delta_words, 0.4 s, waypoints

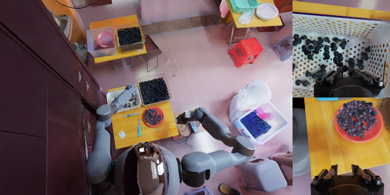R 266 1351 277, -42 91 1, 0 -1 100, 33. L -155 1413 503, -10 99 7, 94 7 34, 14. Camera 1459, 0 94 35, 100 1 0

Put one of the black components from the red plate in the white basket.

R right 0 open 1 L left 1 down 3 near 1 tipaway 0 open 15
